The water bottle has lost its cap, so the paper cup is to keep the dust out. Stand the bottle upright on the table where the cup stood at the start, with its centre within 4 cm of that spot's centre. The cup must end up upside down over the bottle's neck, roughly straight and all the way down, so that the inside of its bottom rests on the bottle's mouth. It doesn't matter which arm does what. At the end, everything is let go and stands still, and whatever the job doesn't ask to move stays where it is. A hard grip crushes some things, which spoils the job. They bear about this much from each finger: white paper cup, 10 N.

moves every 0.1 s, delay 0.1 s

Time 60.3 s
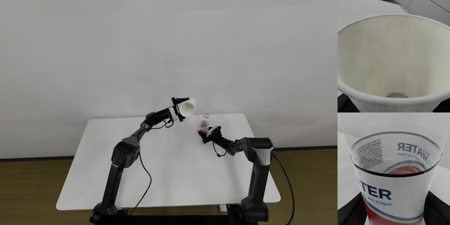C551 R548714386440530574578502563057 L528654389594473519533580450069

R477485499506491502500 L520465479516506496500
R476486498505490503500 L519465477516505496500
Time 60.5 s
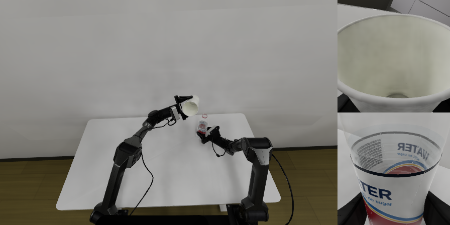C551 R545714385438530572576502565057 L532648387594470514533583456069

R480485499505492503500 L513474482512504497500
R481485498505492503500 L507485488529494500500
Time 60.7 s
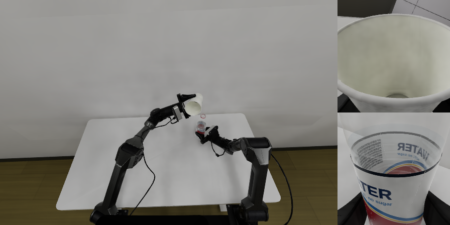C551 R543714385435530570574502568057 L535643384594467509534586461069

R480486498505491503500 L502494495546485502500
R481486498505491503500 L500499498561478503500
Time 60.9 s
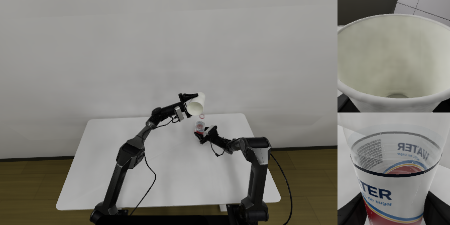C551 R541714384433530568572502570057 L537641382594466507535590474069

R481486498505490503500 L499498498566476503500
R484486498505491503500 L499498498567475502500
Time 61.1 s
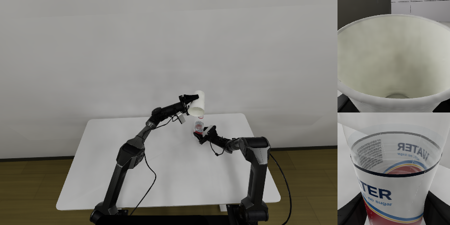C551 R540714384431530566569502572057 L537642382594467508533594509069

R485486498505491503500 L499497498568475502500
R487486498505492503500 L499497497568476502500
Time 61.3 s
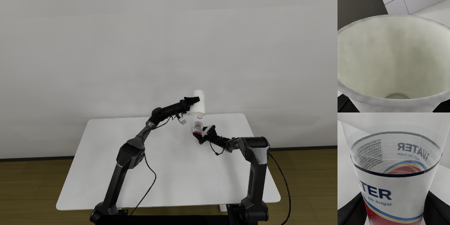C551 R538714384429530563567502574057 L537642383594467508526585546069

R489487498505493503500 L499496497568476502500
R490486499505493504500 L498494496568476502500
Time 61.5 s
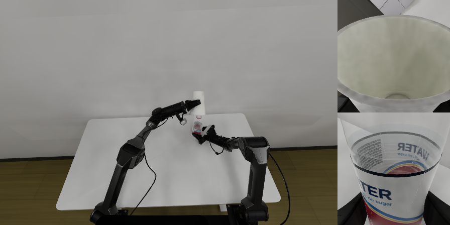C551 R537714384427530562565501576057 L537643383594467509515563576069

R492486499505494504500 L498494495568476502500
R488477498505495504500 L498494495548484501500
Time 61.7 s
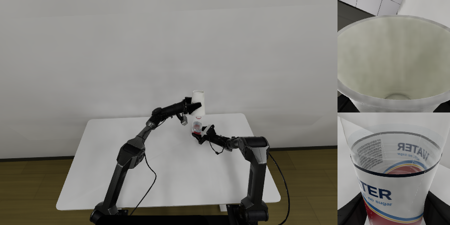C551 R537714384426530560563501577057 L537643384594467509502532595069

R484467497504496504500 L498494495527493500500
R485459497504497504500 L498494494511499500500
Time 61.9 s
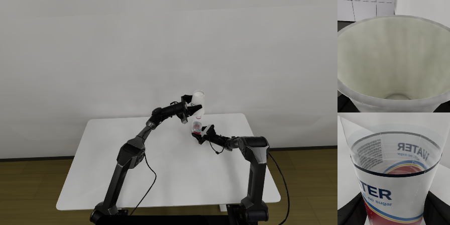C551 R536714384425530559563502578057 L537643384594467510493508599069

R486453497506496503500 L498494494506501499500
R489448498508496504500 L498495494505501499500
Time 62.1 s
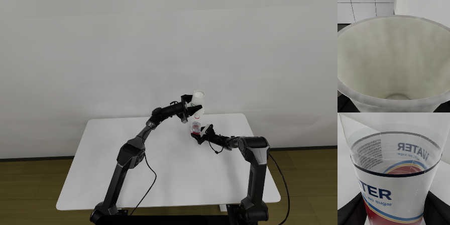C551 R535713382426534558562504578057 L537643384594467510492505600069

R491447501509497505500 L498495494505502499500
R492453501509497506500 L499495496504501499500
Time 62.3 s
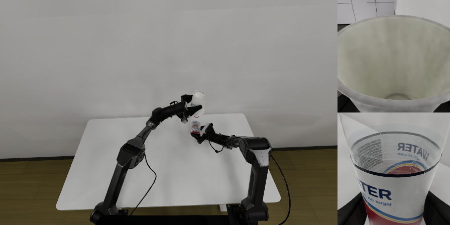C551 R534710382426534557562504578057 L537643384594467509492503600069

R491457500509497506500 L499495497
R492459500509497505500 L499498499
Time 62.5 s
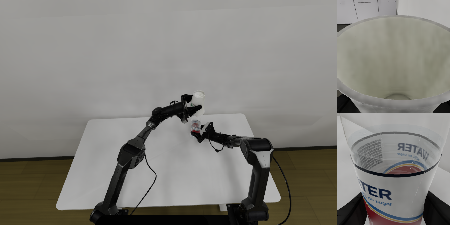C551 R534708382426534558562504578057 L537642383594466507493501600069

R492458500509497505500
R492458500509496505500
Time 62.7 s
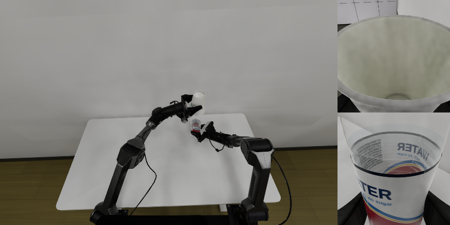C551 R534706383426534558563504578057 L537641383594466507493500600069

R492458500509496505500
R491458500510496505500
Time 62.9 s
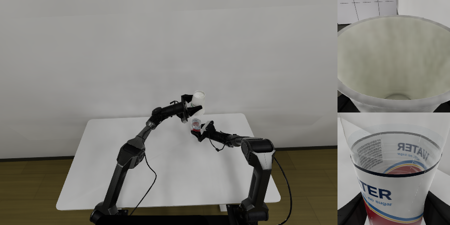C551 R534705382426534558563504578057 L537641383594466507493500600069

R492459501510496505500
R492461501510496505500
